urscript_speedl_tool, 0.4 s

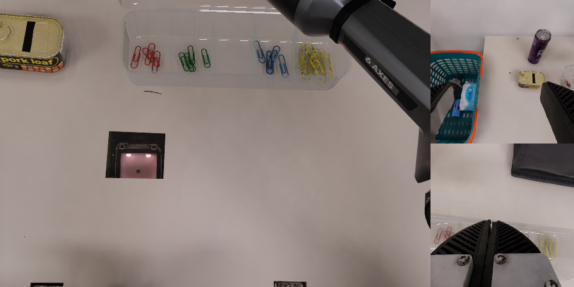R 50 559 398, 1 89 46, 99 -8 14, 0. L -303 360 203, -1 60 80, 100 -2 3, 94. Camera 699, 7 94 34, 100 -7 0

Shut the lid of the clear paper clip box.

speedl(in_tool([-0.093, -0.012, 0.013, 0.02, -0.22, 0.01]), a=5) # right
rq_move(255) # right
speedl(in_tool([0.000, 0.000, 0.000, 0.00, 0.00, 0.00]), a=5) # left
rq_move(0) # left
